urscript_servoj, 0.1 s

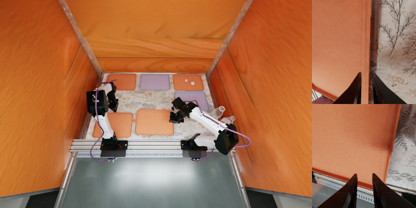R joints 39 69 50 -58 -17 39, 156 -128 111, 0 36 -93, -2 -93 -36, 22. L joints 5 116 81 -76 -2 -85, 282 339 39, -37 -1 -93, 93 1 -37, 14. Camera -176 4 944, 50 -2 -86, 0 -100 2
servoj([0.6824, 1.2028, 0.8687, -1.0041, -0.2893, 0.6889]) # right
rq_move(192) # right
servoj([0.0949, 2.0312, 1.4129, -1.3226, -0.0321, -1.4885]) # left
rq_move(215) # left

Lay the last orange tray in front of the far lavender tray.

rq_move(193) # right
servoj([0.0960, 1.9955, 1.4253, -1.3580, -0.0355, -1.4761]) # left
rq_move(216) # left
